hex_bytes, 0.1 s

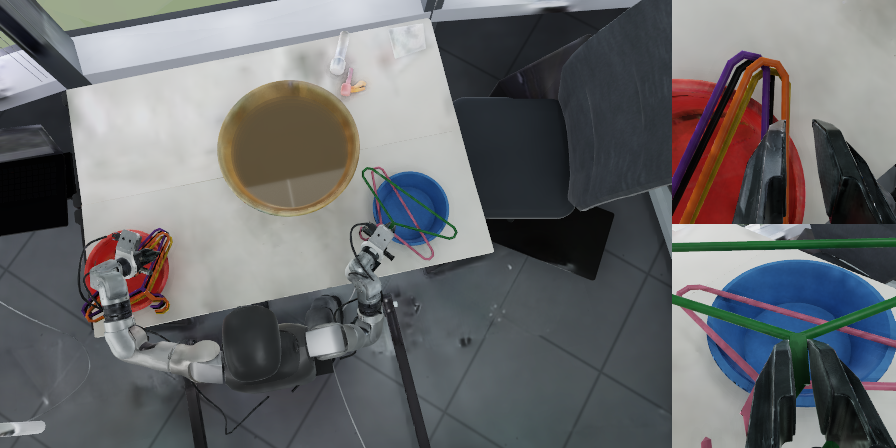R 148 1346 271, 55 41 73, 80 1 -61, 10. L -493 1326 197, 36 81 46, 92 -23 -32, 16. Camera 1478, 0 98 20, 100 0 0

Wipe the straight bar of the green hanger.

800800800800800800FFF800800800800800800CD3
